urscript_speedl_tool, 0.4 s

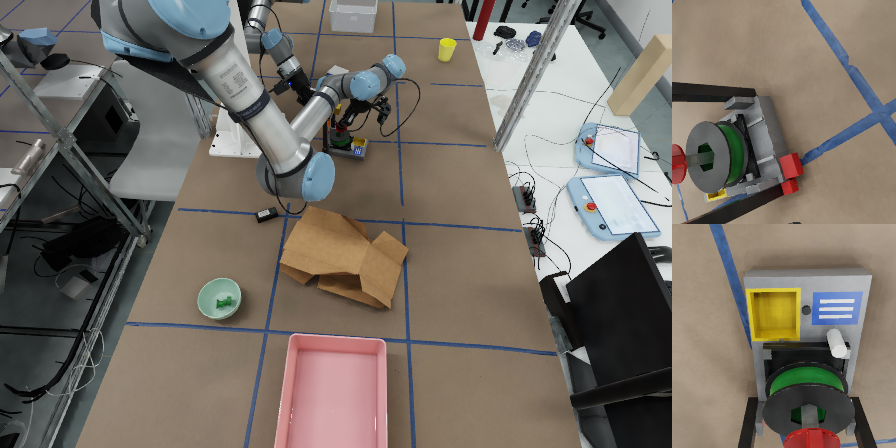R 18 890 1064, -52 84 13, -26 -2 -96, 10. L -74 922 1174, 52 77 -38, -61 64 46, 0. Camera 1010, 0 82 57, 100 0 0

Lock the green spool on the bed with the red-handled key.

speedl(in_tool([0.015, 0.001, 0.011, 0.01, -0.06, -0.01]), a=5) # right
rq_move(255) # right
speedl(in_tool([0.000, 0.000, 0.000, 0.00, 0.00, 0.00]), a=5) # left
rq_move(255) # left
